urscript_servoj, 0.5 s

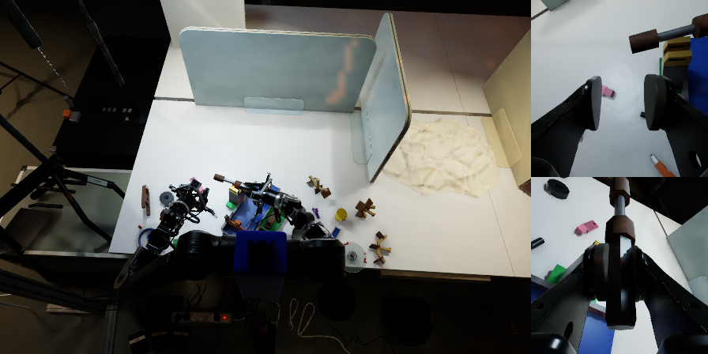R joints 23 15 -41 75 -22 24 17, 347 72 195, 44 87 -21, 78 -25 58, 18. L joints 10 -49 4 118 -33 -4 35, 309 227 250, 81 -24 -53, -42 -87 -25, 38. Camera -200 -13 1278, 48 1 -88, 4 -100 1
servoj([0.4014, 0.2617, -0.7148, 1.3099, -0.3921, 0.4176, 0.3024]) # right
rq_move(200) # right
servoj([0.1728, -0.8486, 0.0744, 2.0529, -0.5740, -0.0776, 0.6195]) # left
rq_move(140) # left

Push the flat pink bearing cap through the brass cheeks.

servoj([0.2756, 0.1798, -0.5662, 1.2869, -0.1690, 0.4543, 0.1317]) # right
rq_move(245) # right
servoj([0.0374, -0.8260, -0.0363, 1.9317, -0.9827, 0.1165, 0.9451]) # left
